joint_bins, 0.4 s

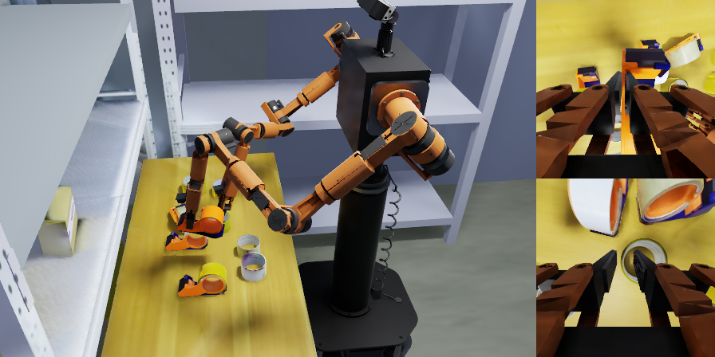R joints 143 -93 -134 -73 23 96 34, 503 -55 85, 33 6 -94, 18 -98 0, 24. L joints -136 -91 144 -80 -33 94 -47, 594 119 195, 19 -16 -97, -18 -98 12, 4. Camera 478 1312 1173, -9 -82 -56, -99 11 0

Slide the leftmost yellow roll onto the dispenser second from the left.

123 125 124 137 124 119 131 86 128 128 128 128 128 128 128 0
